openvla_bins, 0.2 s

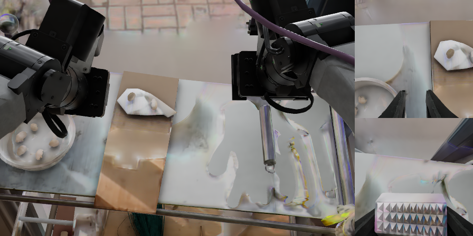R 132 -53 789, -7 12 99, 100 0 7, 60. L -143 -37 759, 5 2 100, 99 13 -5, 19. Camera 714, 6 -56 -82

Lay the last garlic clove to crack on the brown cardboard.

128 128 128 128 128 128 114 95 149 119 112 119 119 57
